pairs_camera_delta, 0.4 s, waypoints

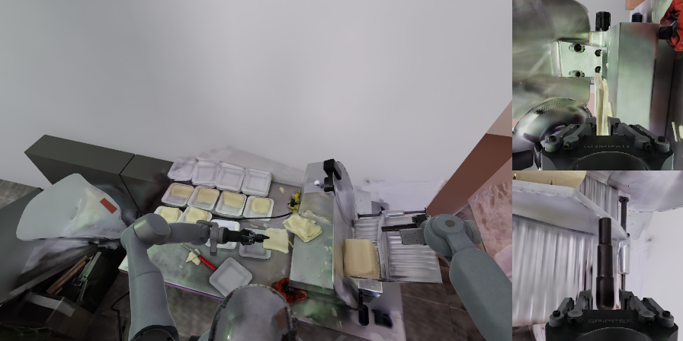R 540 192 930, 29 11 95, -13 -98 16, 37. L 49 297 1182, 100 7 -3, -2 66 75, 15. Camera 1248, 2 -66 -75

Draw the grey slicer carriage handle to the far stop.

R: position x=+1 y=+0 z=+3 rotation rx=+0.1 ry=+0.1 rz=+0.4 grip=-37 | L: position x=-65 y=+0 z=+21 rotation rx=-2.4 ry=-18.7 rz=-17.0 grip=-2
